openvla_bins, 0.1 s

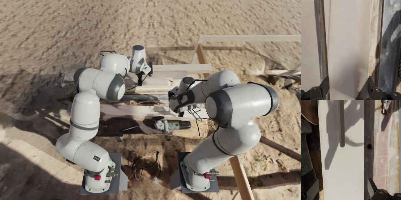R 211 79 1181, -1 53 85, 4 -85 53, 88. L -80 -146 1304, -1 54 84, 3 84 -54, 70. Camera 1109, 1 -53 -85

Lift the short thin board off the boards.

128 128 128 128 128 128 254 129 131 132 128 128 128 87
